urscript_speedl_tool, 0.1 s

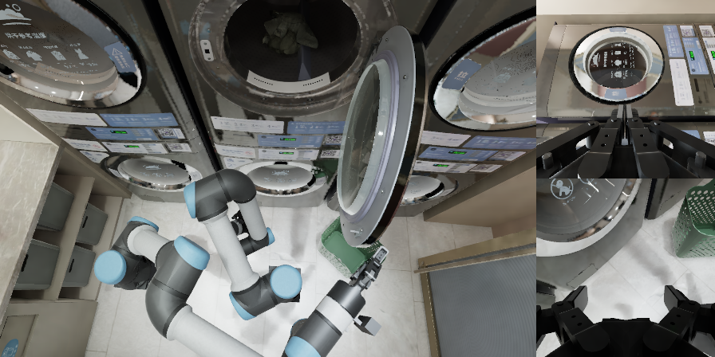R -92 1562 366, 39 85 35, 68 0 -74, 85. L 263 734 96, 68 0 74, 0 100 0, 1. Camera 2198, 0 93 37, 100 0 0

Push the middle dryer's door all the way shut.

speedl(in_tool([0.000, 0.000, 0.000, 0.00, 0.00, 0.00]), a=5) # right
rq_move(0) # right
speedl(in_tool([-0.056, 0.001, -0.026, 0.00, -0.08, 0.00]), a=5) # left
rq_move(255) # left
